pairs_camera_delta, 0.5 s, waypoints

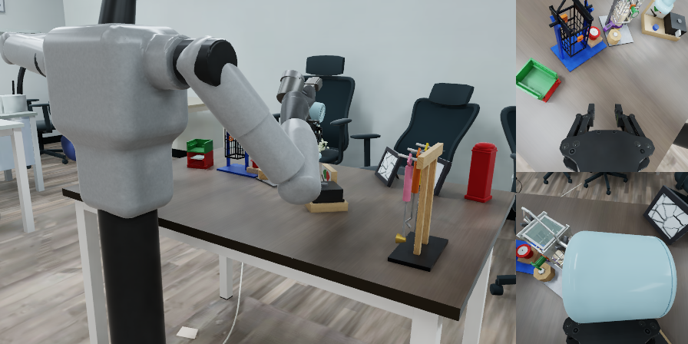R 161 -95 1339, 31 45 84, 90 12 -41, 32. L -271 -201 1501, 69 71 14, 17 2 -98, 32. Camera 417, 0 -97 -26

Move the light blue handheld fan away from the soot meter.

R: position x=-40 y=+6 z=+9 rotation rx=-0.1 ry=-9.9 rz=-3.3 grip=-32 | L: position x=+0 y=+0 z=+0 rotation rx=-0.1 ry=+0.0 rz=+0.0 grip=+1
